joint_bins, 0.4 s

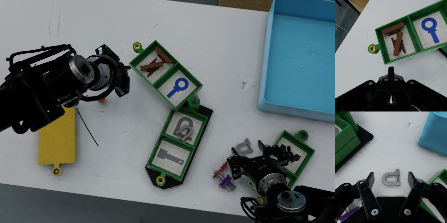R joints 56 -41 -18 105 93 8 39, 355 -190 39, 60 24 -76, 36 -93 0, 70. L joints -97 20 33 -69 -97 24 7, 501 141 139, 43 -25 -87, -81 -54 -24, 0. Camera 174 -2 1019, 25 3 -97, 11 -99 0

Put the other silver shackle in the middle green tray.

124 136 128 116 129 130 125 202 128 128 128 128 128 128 128 0
